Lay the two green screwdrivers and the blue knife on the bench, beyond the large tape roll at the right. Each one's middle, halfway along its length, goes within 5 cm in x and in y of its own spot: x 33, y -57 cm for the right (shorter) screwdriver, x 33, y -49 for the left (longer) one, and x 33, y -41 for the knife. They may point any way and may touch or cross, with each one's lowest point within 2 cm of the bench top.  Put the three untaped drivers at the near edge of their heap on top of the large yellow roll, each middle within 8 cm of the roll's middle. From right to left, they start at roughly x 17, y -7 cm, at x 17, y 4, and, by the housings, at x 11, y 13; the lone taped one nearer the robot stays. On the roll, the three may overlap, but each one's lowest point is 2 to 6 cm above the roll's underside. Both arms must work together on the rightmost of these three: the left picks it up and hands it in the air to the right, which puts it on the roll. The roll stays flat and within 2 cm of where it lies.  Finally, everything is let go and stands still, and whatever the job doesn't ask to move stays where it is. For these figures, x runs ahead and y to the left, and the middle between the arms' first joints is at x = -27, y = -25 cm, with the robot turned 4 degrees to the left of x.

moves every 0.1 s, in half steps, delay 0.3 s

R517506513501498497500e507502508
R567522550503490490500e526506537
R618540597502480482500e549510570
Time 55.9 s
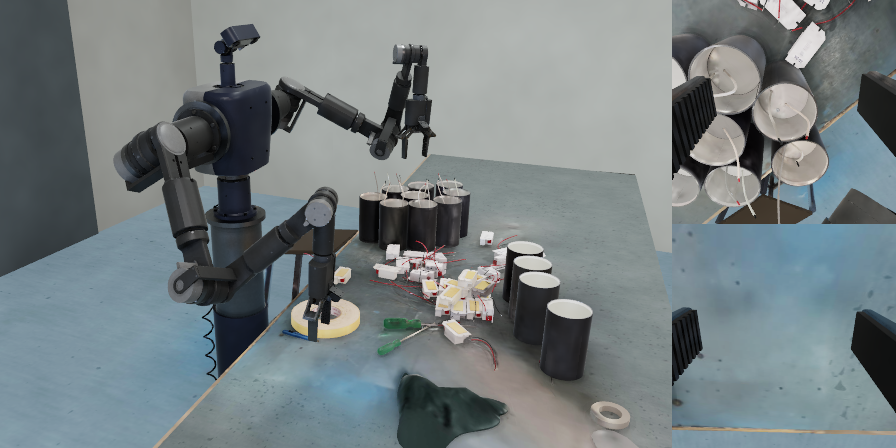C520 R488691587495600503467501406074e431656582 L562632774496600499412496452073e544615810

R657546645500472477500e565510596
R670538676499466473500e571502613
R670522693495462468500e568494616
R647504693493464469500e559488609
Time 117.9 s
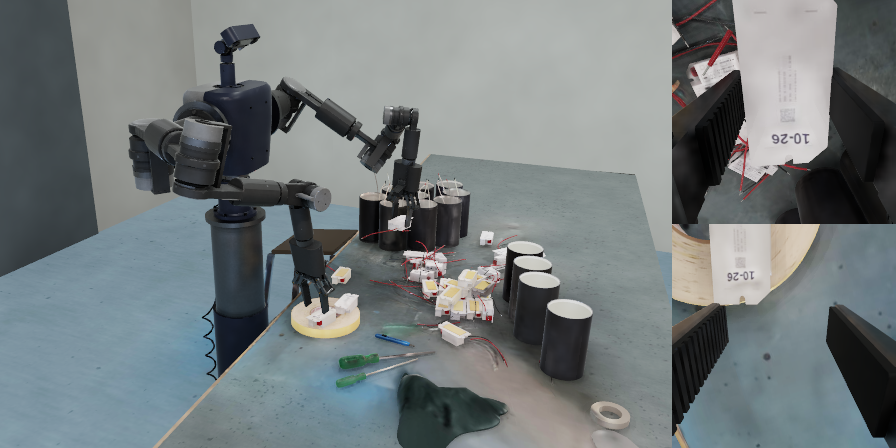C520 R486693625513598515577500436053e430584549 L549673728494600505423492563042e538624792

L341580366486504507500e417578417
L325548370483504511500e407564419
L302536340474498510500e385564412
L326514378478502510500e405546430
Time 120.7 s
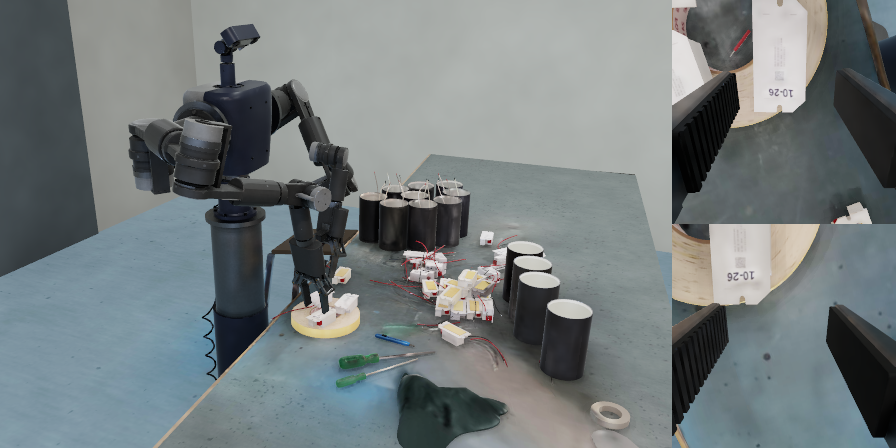C520 R486693625513598515577500436053e430584549 L489687673484597482423499563053e507646758

hold
hold
hold
hold
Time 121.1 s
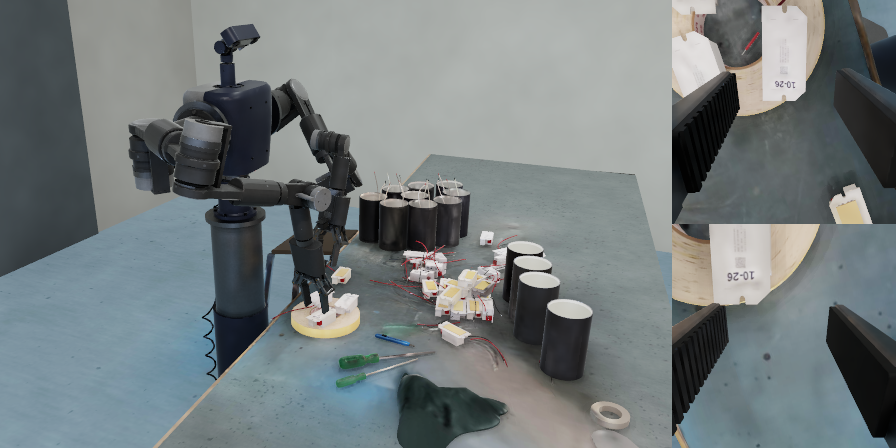C520 R486693625513598515577500436053e430584549 L490682674485597481423500563053e510643757

hold
hold
hold
hold
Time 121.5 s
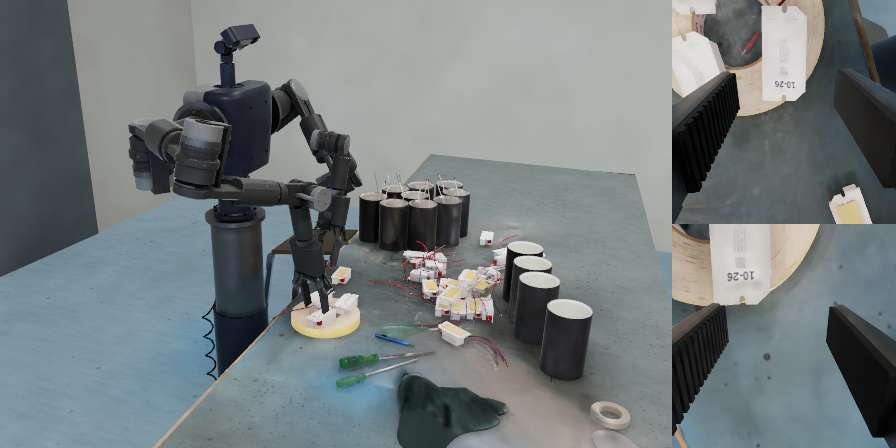C520 R486693625513598515577500436053e430584549 L490682674485597481423500563053e510643757

hold
hold
hold
hold
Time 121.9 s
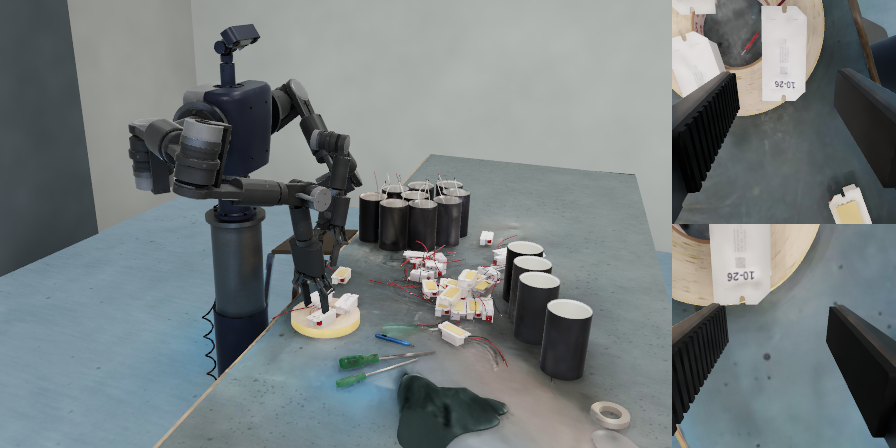C520 R486693625513598515577500436053e430584549 L490682674485597481423500563053e510643757

done
